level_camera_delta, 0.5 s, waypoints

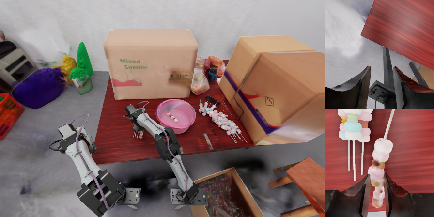R -136 812 496, 0 92 40, 100 -1 2, 22. L -390 725 291, -23 91 35, 83 -1 56, 38. Camera 889, 2 76 65, 100 -2 0

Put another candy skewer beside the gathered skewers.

R493518518502496501497 L500501500500501500499
